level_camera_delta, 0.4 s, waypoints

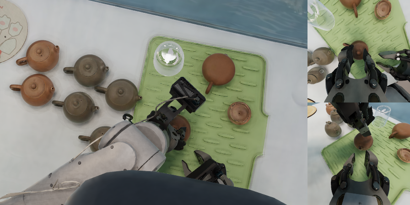R 83 960 87, -55 39 74, 81 0 59, 29. L 50 933 161, 36 86 36, 71 0 -70, 25. Camera 1012, 0 97 22, 100 0 0

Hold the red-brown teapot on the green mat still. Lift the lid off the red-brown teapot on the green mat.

R484512525500500500499 L499513501500500500498
